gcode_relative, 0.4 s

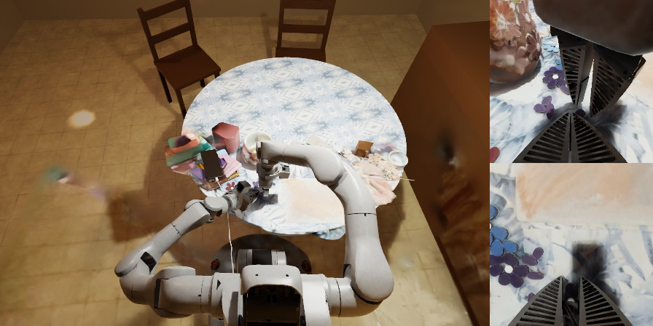R 525 -14 23, 0 0 -100, -100 -5 0, 22. L 522 24 20, 54 -54 -64, -70 -71 0, 0. Camera -122 35 1264, 54 3 -84, 2 -100 -3

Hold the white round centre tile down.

T1 G91 G1 X3.1 Y0.9 Z-2.4 A-0.2 B-0.1 C0.0 S0.0
T2 G91 G1 X1.9 Y-0.4 Z1.9 A0.0 B-0.4 C0.0 S0.0
